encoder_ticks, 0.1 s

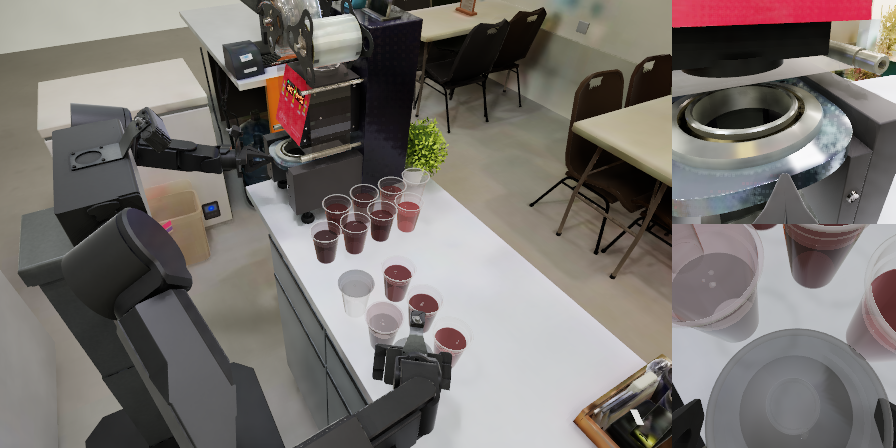R joints -27 63 40 -81 -55 44 31, 421 -354 93, 39 54 -75, 81 -59 -1, 98. L joints -18 -60 -7 110 53 0 9, 394 339 188, 93 -37 -7, -37 -93 -1, 0. Camera 69 -706 882, 35 66 -66, 89 -46 0
1738,2769,2505,1124,1417,2551,2396,98,1839,1363,1974,3300,2647,2051,2147,0

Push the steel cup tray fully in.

1721,2795,2491,1088,1360,2547,2445,100,1811,1363,1998,3317,2659,2068,2153,0
